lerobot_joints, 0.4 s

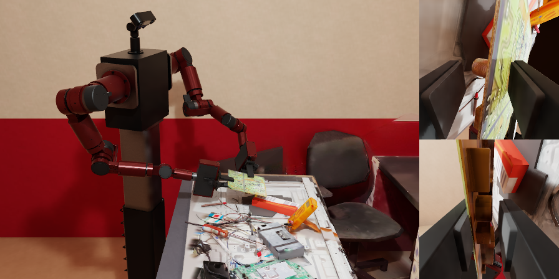R joints 101 -112 71 64 -37 -5 -69, 499 -148 113, 89 41 -21, -20 -8 -98, 18. L joints -120 -116 123 -46 -34 35 -61, 549 -34 94, 36 -76 -54, 45 -37 81, 36. Camera 990 -1736 911, -32 88 -34, 94 34 0
{"right_j1.pos": 100.5, "right_j2.pos": -112.2, "right_j3.pos": 70.5, "right_j4.pos": 64.5, "right_j5.pos": -36.6, "right_j6.pos": -5.4, "right_j7.pos": -69.3, "right_grip.pos": 23, "left_j1.pos": -120.4, "left_j2.pos": -115.6, "left_j3.pos": 123.4, "left_j4.pos": -45.7, "left_j5.pos": -33.6, "left_j6.pos": 35.0, "left_j7.pos": -60.8, "left_grip.pos": 46}

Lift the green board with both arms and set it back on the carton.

{"right_j1.pos": 100.4, "right_j2.pos": -108.7, "right_j3.pos": 63.7, "right_j4.pos": 72.2, "right_j5.pos": -34.2, "right_j6.pos": -13.3, "right_j7.pos": -67.0, "right_grip.pos": 0, "left_j1.pos": -119.0, "left_j2.pos": -114.3, "left_j3.pos": 125.6, "left_j4.pos": -55.3, "left_j5.pos": -28.7, "left_j6.pos": 41.2, "left_j7.pos": -69.2, "left_grip.pos": 34}
